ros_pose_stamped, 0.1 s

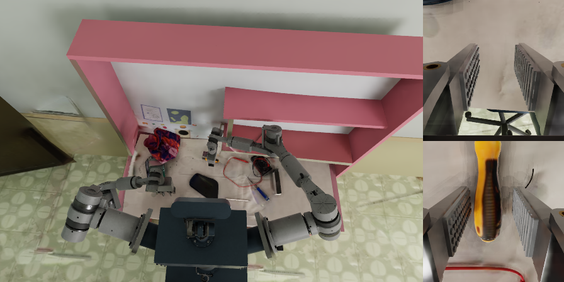R 459 -24 24, 20 -3 -98, 96 -17 21, 34. L 228 214 85, 1 0 -100, 4 -100 0, 29. Camera -163 -26 1438, 47 1 -89, 3 -100 0
right_pose: {position: {x: 0.4586, y: -0.0243, z: 0.0237}, orientation: {x: 0.763, y: 0.638, z: 0.069, w: 0.077}}
right_gripper: {position: 0.0343}
left_pose: {position: {x: 0.2281, y: 0.2143, z: 0.0851}, orientation: {x: 1.000, y: 0.022, z: 0.003, w: 0.001}}
left_gripper: {position: 0.0287}

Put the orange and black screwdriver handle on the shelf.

right_pose: {position: {x: 0.4585, y: -0.0247, z: 0.0206}, orientation: {x: 0.763, y: 0.638, z: 0.070, w: 0.075}}
right_gripper: {position: 0.0360}
left_pose: {position: {x: 0.2281, y: 0.2145, z: 0.0849}, orientation: {x: 1.000, y: 0.023, z: 0.003, w: 0.001}}
left_gripper: {position: 0.0297}
